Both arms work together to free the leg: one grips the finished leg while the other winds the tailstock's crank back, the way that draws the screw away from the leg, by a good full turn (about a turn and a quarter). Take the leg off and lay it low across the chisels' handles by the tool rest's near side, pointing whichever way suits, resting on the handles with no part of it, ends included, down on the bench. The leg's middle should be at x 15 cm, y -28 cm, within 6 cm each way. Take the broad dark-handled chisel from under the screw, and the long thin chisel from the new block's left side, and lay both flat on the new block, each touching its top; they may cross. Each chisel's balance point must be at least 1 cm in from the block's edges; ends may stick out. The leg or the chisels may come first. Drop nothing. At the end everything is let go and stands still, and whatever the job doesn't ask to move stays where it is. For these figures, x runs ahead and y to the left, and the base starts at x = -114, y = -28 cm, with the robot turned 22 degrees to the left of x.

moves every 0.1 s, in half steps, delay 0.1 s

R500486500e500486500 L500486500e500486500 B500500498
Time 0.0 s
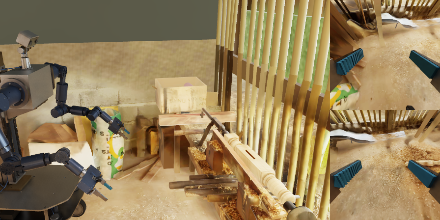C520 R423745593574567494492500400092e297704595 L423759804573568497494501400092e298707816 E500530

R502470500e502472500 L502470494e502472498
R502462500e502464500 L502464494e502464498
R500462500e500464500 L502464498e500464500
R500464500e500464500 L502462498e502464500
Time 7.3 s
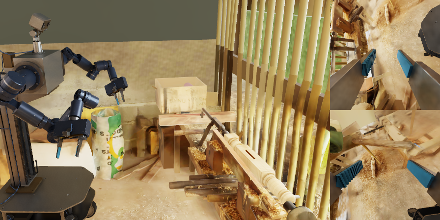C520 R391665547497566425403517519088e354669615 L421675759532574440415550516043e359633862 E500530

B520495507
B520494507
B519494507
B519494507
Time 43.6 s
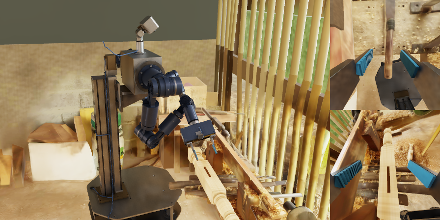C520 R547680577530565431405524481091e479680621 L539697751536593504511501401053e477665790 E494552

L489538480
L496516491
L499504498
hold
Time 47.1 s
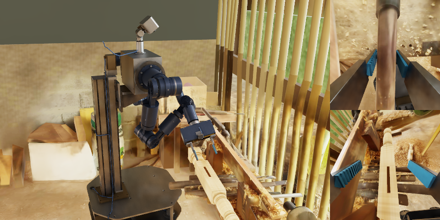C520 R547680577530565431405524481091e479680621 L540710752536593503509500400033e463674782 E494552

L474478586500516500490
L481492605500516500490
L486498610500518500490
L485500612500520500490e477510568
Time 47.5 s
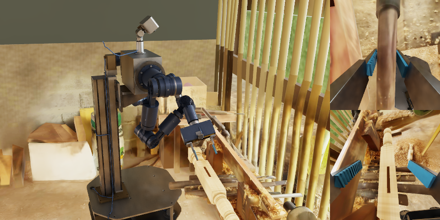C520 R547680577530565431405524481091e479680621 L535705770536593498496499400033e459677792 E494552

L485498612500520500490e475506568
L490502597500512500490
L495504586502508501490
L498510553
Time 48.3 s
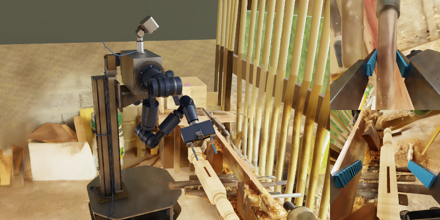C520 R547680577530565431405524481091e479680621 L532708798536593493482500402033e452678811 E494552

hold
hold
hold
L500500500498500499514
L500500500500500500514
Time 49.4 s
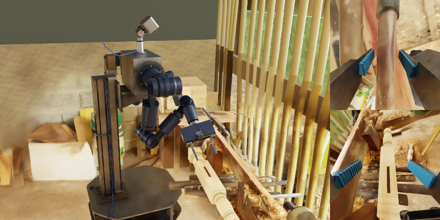C520 R547680577530565431405524481091e479680621 L532709798535593493482500402048e452678811 E494552

L499464502
L500446500
L513434497499500496500
L524428496500500494500
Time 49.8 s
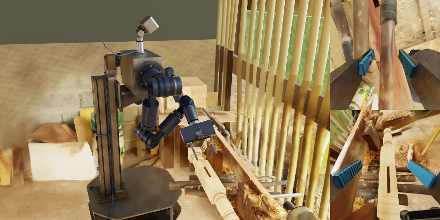C520 R547680577530565431405524481091e479680621 L532700799535593493482500402048e457676811 E494552

L533428495498500491510
L540430492498500491510
L531450494500500494500
L519468497499500496500
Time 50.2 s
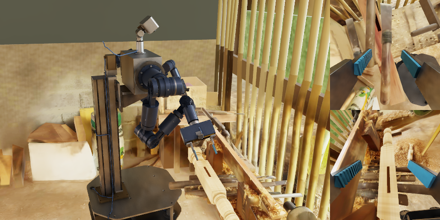C520 R547680577530565431405524481091e479680621 L539685797541591493482500402058e467671810 E494552

L508484500
L502496501e499496512
Le497500512
hold
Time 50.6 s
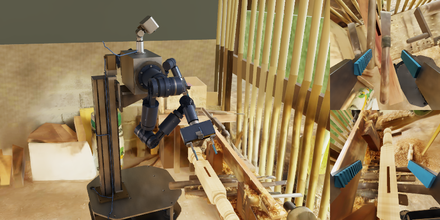C520 R547680577530565431405524481091e479680621 L541683797542590492482500402058e470669810 E494552

hold
hold
hold
hold
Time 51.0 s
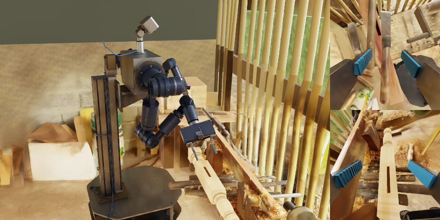C520 R547680577530565431405524481091e479680621 L541683797542591492482500402058e470669811 E494552

hold
hold
hold
hold
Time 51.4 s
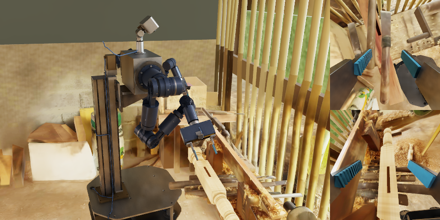C520 R547680577530565431405524481091e479680621 L541683797542591492482500402058e470669811 E494552

hold
hold
hold
hold
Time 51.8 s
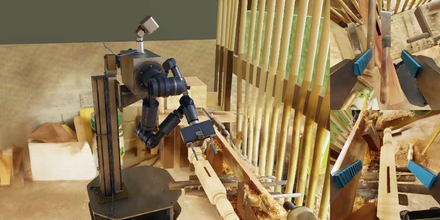C520 R547680577530565431405524481091e479680621 L541683797542590492482500402058e470669811 E494552

done
